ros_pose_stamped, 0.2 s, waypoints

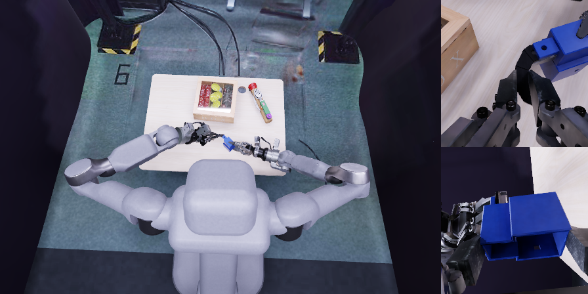R 374 -36 118, 25 97 -6, 1 -7 -100, 74. L 410 34 145, 30 -70 -65, -91 -41 3, 13. Camera -40 0 1374, 30 1 -95, 4 -100 0
right_pose: {position: {x: 0.3735, y: -0.0364, z: 0.1177}, orientation: {x: -0.725, y: 0.082, z: -0.094, w: 0.677}}
right_gripper: {position: 0.0740}
left_pose: {position: {x: 0.4101, y: 0.0336, z: 0.1449}, orientation: {x: 0.767, y: -0.486, z: 0.344, w: 0.238}}
left_gripper: {position: 0.0127}

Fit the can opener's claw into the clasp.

right_pose: {position: {x: 0.3735, y: -0.0364, z: 0.1173}, orientation: {x: -0.725, y: 0.082, z: -0.094, w: 0.677}}
right_gripper: {position: 0.0337}
left_pose: {position: {x: 0.4024, y: 0.0272, z: 0.1449}, orientation: {x: 0.769, y: -0.487, z: 0.337, w: 0.240}}
left_gripper: {position: 0.0000}
